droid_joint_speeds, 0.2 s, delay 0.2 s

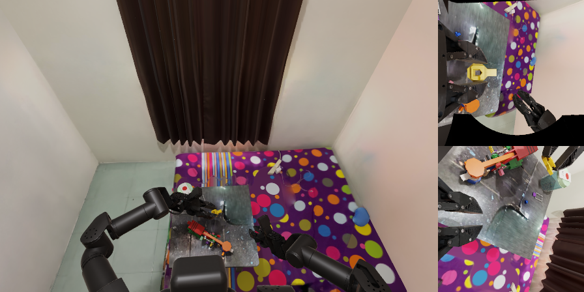R joints -27 -95 54 -136 -85 22 -17, 388 -260 154, 56 32 -76, 50 -87 -1, 24. L joints -70 41 -78 -101 58 35 -33, 458 -49 212, 2 -81 -58, -99 -12 12, 39. Camera -40 -46 1335, 65 -2 -76, 0 -100 2

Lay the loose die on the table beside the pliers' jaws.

[0.00, 0.00, 0.00, 0.00, 0.00, 0.00, 0.00, 0.78, 0.06, -0.55, -0.35, 0.54, -0.37, 0.11, 0.09, 1.00]
